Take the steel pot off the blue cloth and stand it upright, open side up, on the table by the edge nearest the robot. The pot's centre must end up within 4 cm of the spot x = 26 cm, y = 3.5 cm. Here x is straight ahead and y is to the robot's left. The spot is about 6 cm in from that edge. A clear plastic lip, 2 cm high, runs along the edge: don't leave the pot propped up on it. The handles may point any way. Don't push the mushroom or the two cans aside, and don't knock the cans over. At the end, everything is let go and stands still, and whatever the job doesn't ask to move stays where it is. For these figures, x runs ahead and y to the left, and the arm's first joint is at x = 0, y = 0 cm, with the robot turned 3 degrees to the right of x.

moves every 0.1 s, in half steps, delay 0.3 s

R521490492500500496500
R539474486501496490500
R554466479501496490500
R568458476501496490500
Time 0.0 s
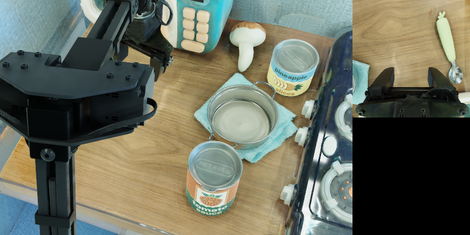C558 R485636357493600495414497552050

R568460476503498490500
R570468476503500490500
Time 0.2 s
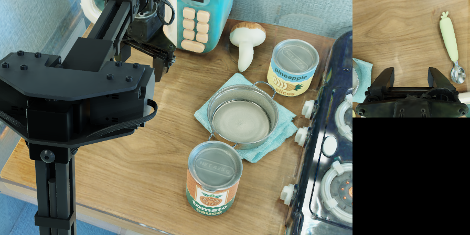C558 R489634355496600494414499551050

R573474473501498490500
R573478471501498492500
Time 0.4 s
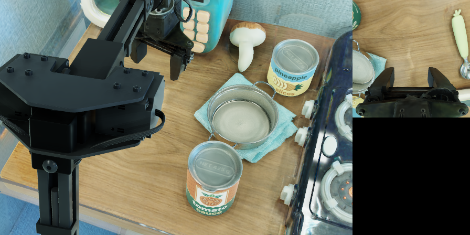C558 R496630353499600495414501551050

R558506477501500492500
R540528484501500492500
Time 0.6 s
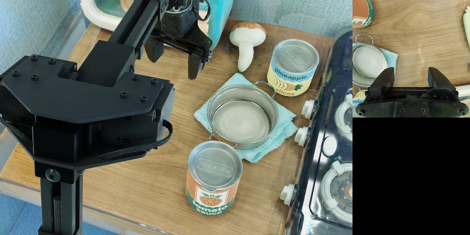C558 R502628352501600495413503550050

R525536486499498492500
R519530492501496494500
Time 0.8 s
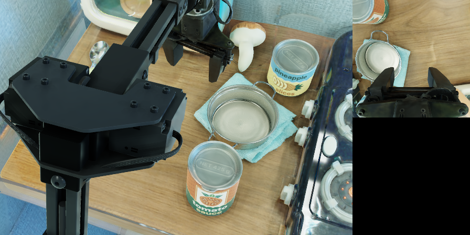C558 R508628349503600494414505551050

R515524493498496496500
R511520495
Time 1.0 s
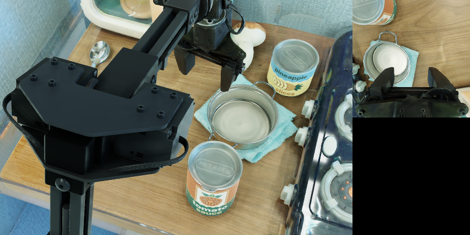C558 R510631348505600495414507551050

R506520497
R504518496
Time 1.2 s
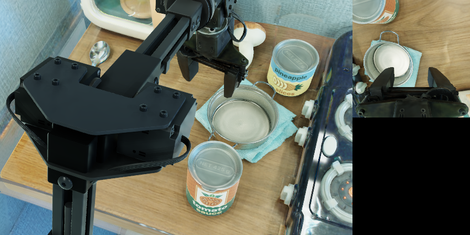C558 R511634347506600494415508551050

R504516496
R506516499
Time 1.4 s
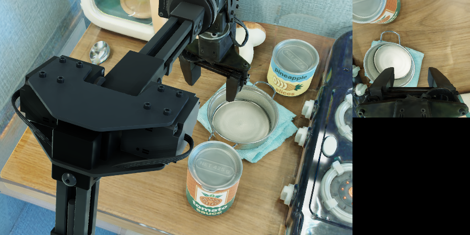C558 R511635347506600494415508551050

R506516499500496496500
R506516497
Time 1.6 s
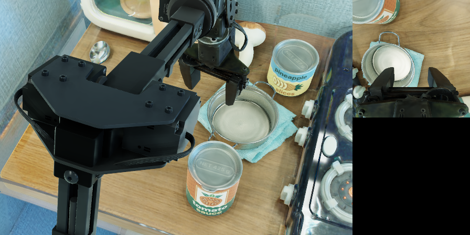C558 R511637347506600494415508551050

R504508498
R504502498
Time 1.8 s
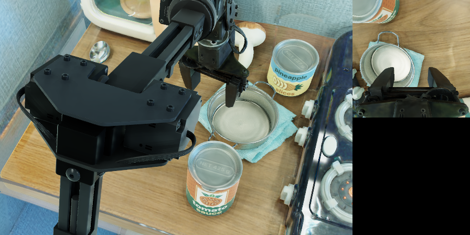C558 R511638347507600494414509551050

R504500498
R504500498
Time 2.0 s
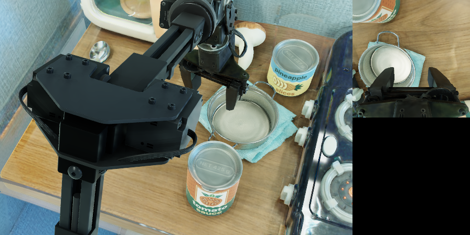C558 R511640347507600494414509551050

R504498500
R504498500
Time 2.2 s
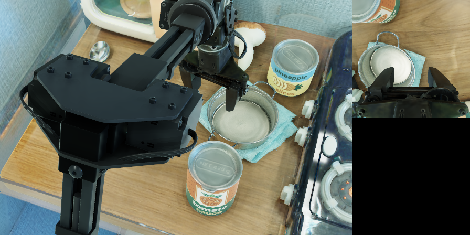C558 R511640347507600494414509551050

hold
hold
hold
